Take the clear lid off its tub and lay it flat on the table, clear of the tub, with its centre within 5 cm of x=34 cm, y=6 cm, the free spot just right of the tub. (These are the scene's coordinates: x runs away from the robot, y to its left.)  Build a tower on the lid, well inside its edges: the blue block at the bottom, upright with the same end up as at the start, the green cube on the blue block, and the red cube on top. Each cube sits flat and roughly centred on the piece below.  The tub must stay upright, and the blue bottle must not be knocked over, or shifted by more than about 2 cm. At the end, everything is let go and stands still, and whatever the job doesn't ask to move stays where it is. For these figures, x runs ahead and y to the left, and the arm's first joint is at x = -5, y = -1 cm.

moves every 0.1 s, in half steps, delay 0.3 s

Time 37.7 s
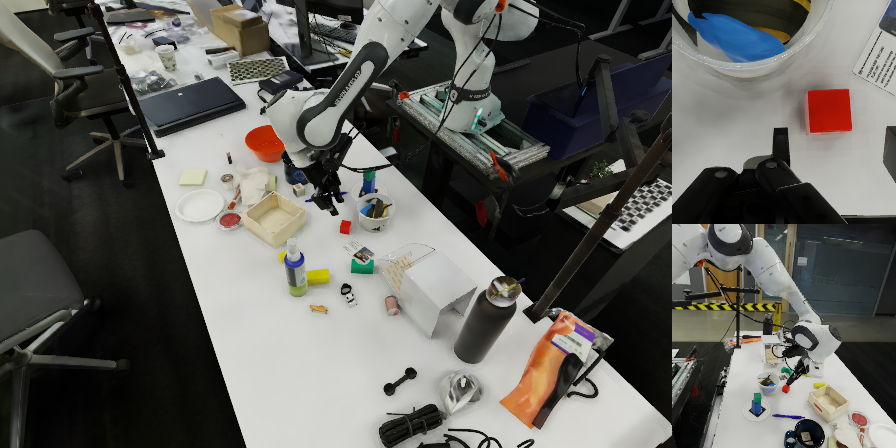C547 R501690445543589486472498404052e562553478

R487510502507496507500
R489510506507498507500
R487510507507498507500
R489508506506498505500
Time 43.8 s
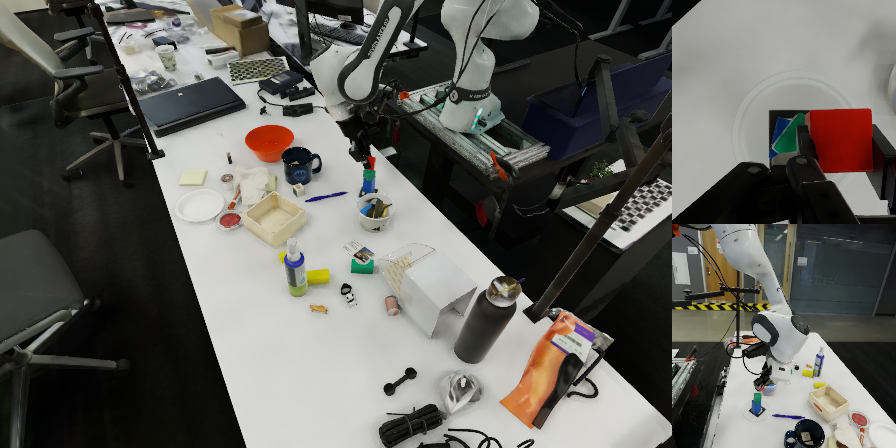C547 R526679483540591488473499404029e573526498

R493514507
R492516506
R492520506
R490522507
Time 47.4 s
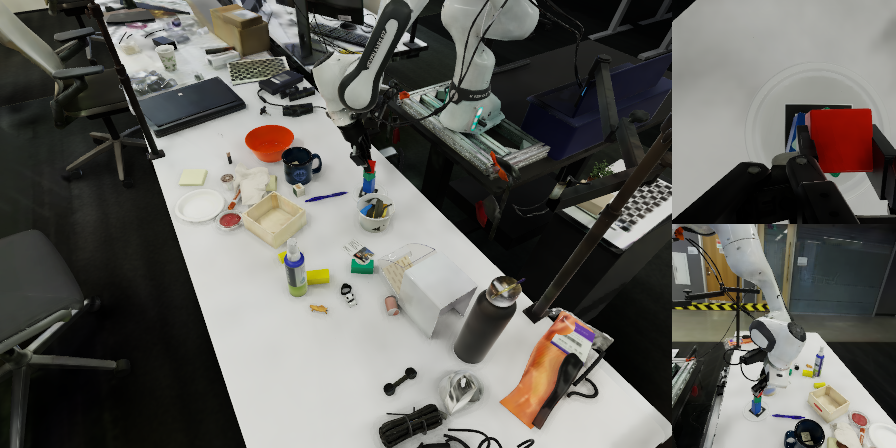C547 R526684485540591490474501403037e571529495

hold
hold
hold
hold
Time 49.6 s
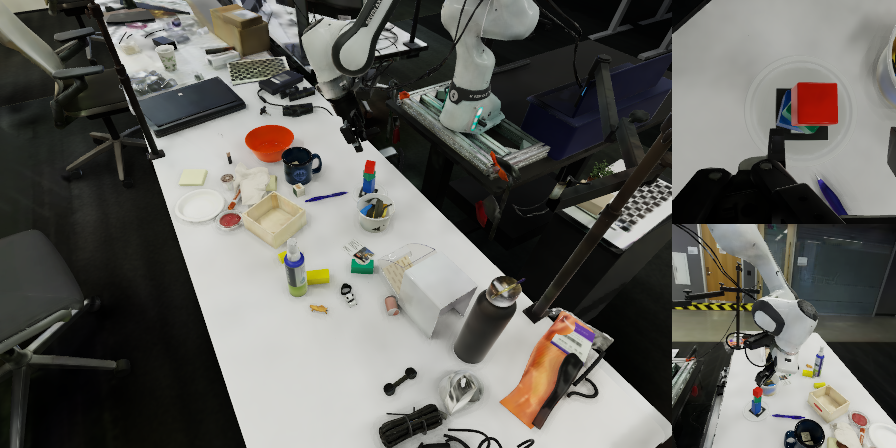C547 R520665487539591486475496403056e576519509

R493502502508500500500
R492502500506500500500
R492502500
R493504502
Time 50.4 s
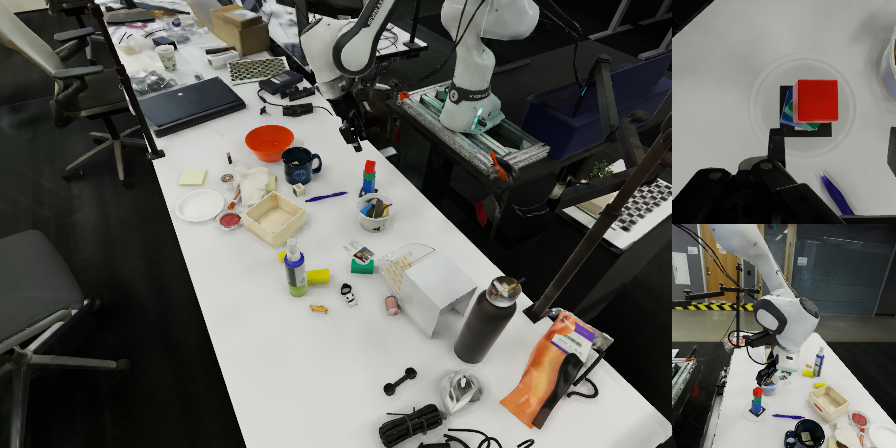C547 R519665487540591489474500403056e576520508

hold
hold
hold
hold
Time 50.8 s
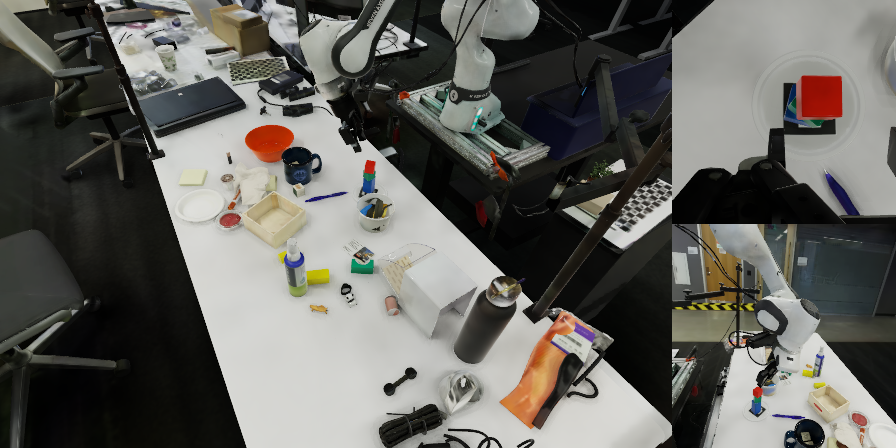C547 R519665487540591490474500403056e576520507

hold
hold
hold
hold
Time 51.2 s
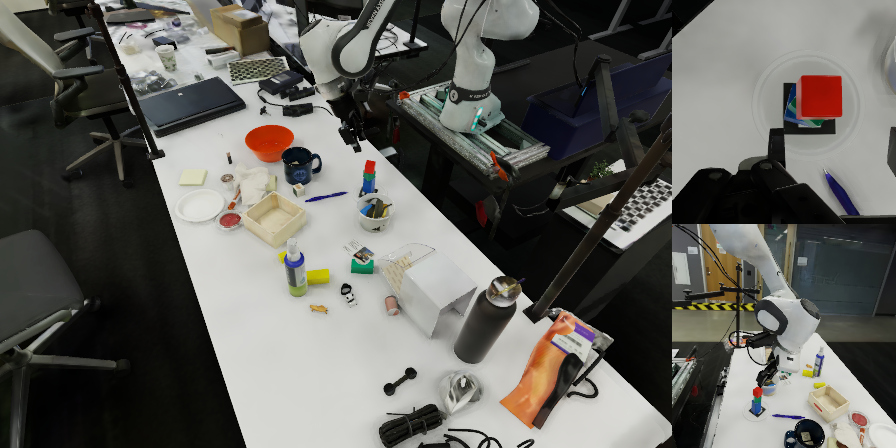C547 R519665487540591490474500403056e576520507

hold
hold
hold
hold
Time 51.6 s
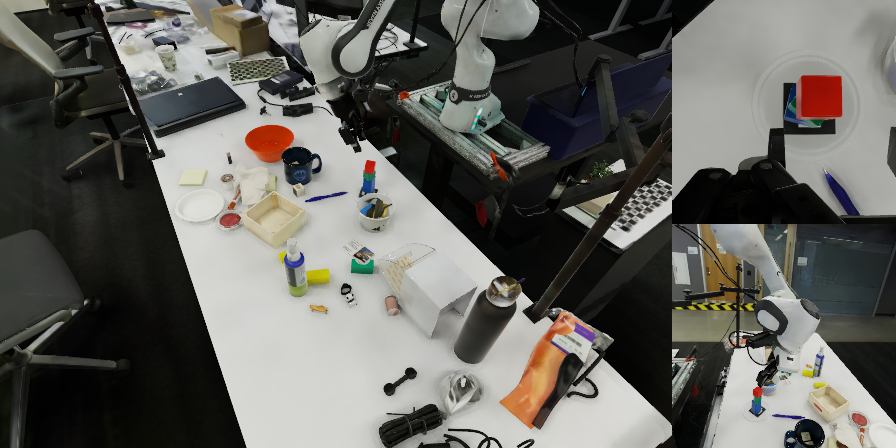C547 R519665487540591490474500403056e576520507

hold
hold
hold
hold
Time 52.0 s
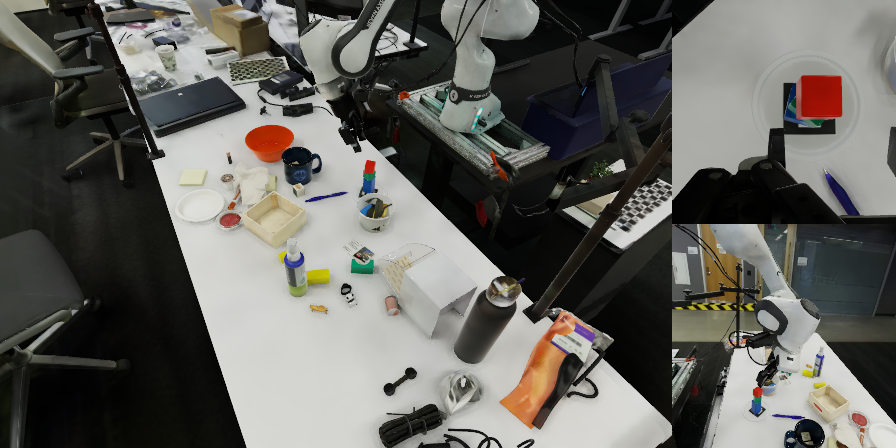C547 R519665487540591490474500403056e576520507

done
